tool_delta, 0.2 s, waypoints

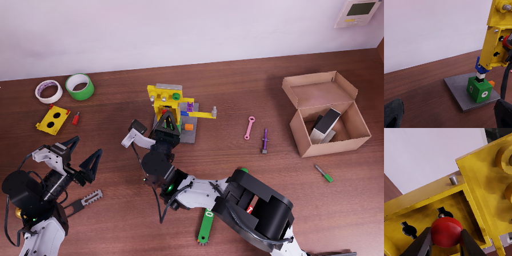R -84 704 408, 11 -3 99, 42 -90 -8, 25. L -291 704 319, 49 8 87, 87 -7 -49, 76. Camera 919, -2 88 47, 100 2 0

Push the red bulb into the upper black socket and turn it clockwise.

R500499503500500500475 L500500500500500500501
